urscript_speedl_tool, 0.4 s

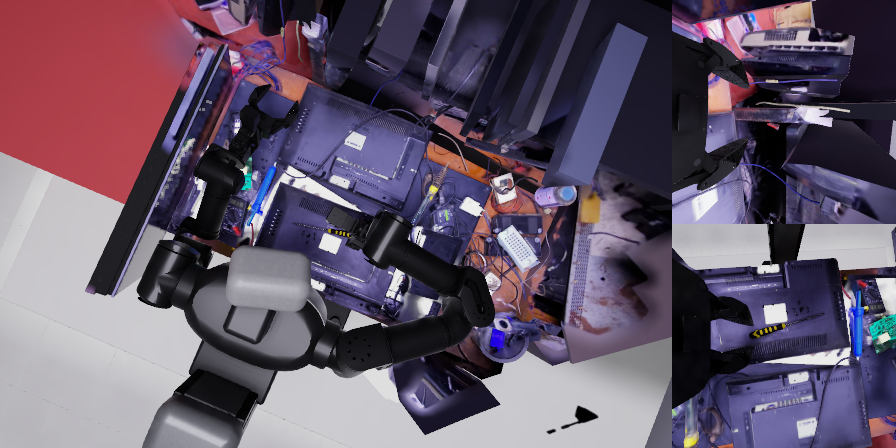R 59 1302 24, -17 98 7, 48 2 87, 41. L -155 1252 463, 50 30 82, 86 -1 -52, 92. Camera 1462, 0 100 4, 100 0 0

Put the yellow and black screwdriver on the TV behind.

speedl(in_tool([0.044, -0.019, 0.036, 0.00, -0.22, -0.37]), a=5) # right
rq_move(144) # right
speedl(in_tool([0.000, 0.000, 0.000, 0.00, 0.00, 0.00]), a=5) # left
rq_move(0) # left
